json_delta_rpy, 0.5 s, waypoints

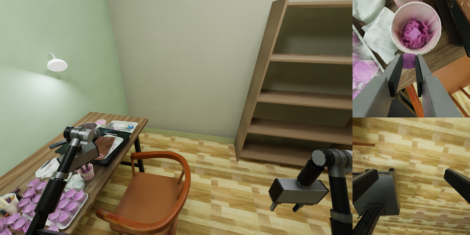R 461 -429 119, 1 0 -100, -4 -100 0, 82. L 659 471 101, 17 19 -97, 74 -67 0, 14. Base. Camera 137 2 751, 85 0 -53, 0 -100 0

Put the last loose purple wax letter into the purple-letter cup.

{"right": {"position": {"x": 0.0, "y": 0.0, "z": -0.1}, "rotation": {"roll": 0.0, "pitch": 0.1, "yaw": 0.0}}, "left": {"position": {"x": 32.7, "y": 25.1, "z": -0.1}, "rotation": {"roll": -3.3, "pitch": 3.1, "yaw": 0.4}, "grip": 0.09}}
